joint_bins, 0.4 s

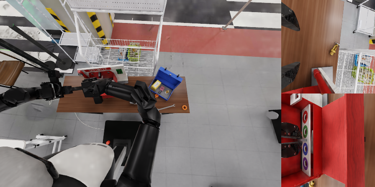R joints -74 -17 92 -90 53 -15 71, 529 56 175, 53 7 -84, -14 99 0, 6. L joints -90 68 -110 -116 136 20 58, 458 272 157, 40 4 -92, 13 -99 1, 77. Camera 240 -253 854, 26 0 -97, 2 -100 0

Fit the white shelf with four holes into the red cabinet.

143 117 141 97 177 165 132 0 128 128 128 128 128 128 128 200
